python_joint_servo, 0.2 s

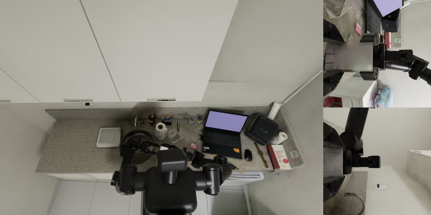R joints -31 -40 91 -79 -41 -55 19, 296 54 173, 22 96 16, 98 -22 -2, 52. L joints -4 22 -10 -79 12 -17 -94, 299 70 116, -21 -96 -17, -98 21 0, 52. Camera -112 36 1460, 54 0 -84, -1 -100 -1
right.servo_j([-0.542, -0.690, 1.588, -1.378, -0.717, -0.953, 0.325])
right.gripper.move(0.052)
left.servo_j([-0.066, 0.388, -0.176, -1.371, 0.213, -0.292, -1.647])
left.gripper.move(0.052)

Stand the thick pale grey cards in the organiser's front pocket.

right.servo_j([-0.543, -0.691, 1.589, -1.381, -0.716, -0.949, 0.322])
right.gripper.move(0.037)
left.gripper.move(0.037)
